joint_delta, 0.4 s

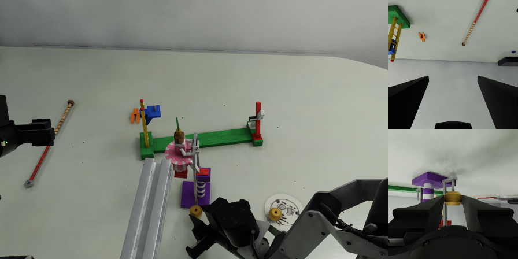R joints 59 99 13 55 12 5, 206 -19 52, 60 60 -52, -72 69 -3, 30. L joints 8 42 45 -38 0 0, 259 325 259, 81 10 -58, -13 99 -1, 75. Camera -122 -37 708, 66 5 -75, 8 -100 0

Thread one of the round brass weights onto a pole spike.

R503526497527506495470 L500500500500500500501
